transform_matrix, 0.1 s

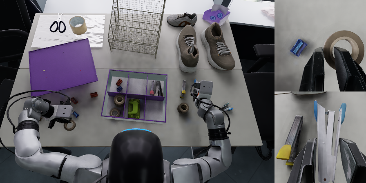R 363 -284 67, 78 -11 -61, -14 -99 -1, 25. L 214 294 64, -5 -44 -89, -100 5 3, 11. Camera -2 7 851, 41 -1 -91, 1 -100 1
right matrix: 0.607 -0.143 0.782 0.363 -0.096 -0.990 -0.106 -0.284 0.789 -0.011 -0.614 0.067; gripper: 0.025
left matrix: -0.028 -0.998 -0.052 0.214 -0.895 0.049 -0.443 0.294 0.445 0.034 -0.895 0.064; gripper: 0.011

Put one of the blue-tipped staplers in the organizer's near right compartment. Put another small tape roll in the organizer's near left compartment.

right matrix: 0.603 -0.145 0.784 0.364 -0.099 -0.989 -0.107 -0.286 0.792 -0.013 -0.611 0.070; gripper: 0.000
left matrix: -0.035 -0.998 -0.042 0.215 -0.893 0.051 -0.448 0.293 0.449 0.022 -0.893 0.067; gripper: 0.000
